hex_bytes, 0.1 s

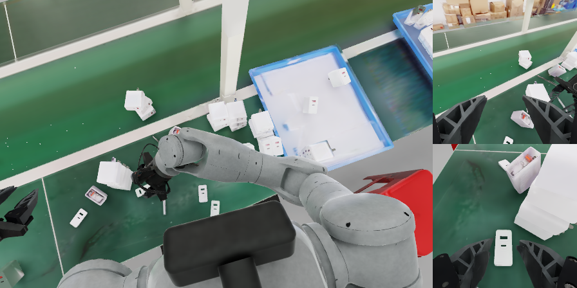R -225 793 114, -58 77 -26, -42 0 91, 39. L -434 575 71, 12 60 79, 99 -3 -13, 51. Camera 823, 0 95 31, 100 0 0

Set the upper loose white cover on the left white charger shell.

7F17F880C80080080086B80A80080180080B7FF5C0
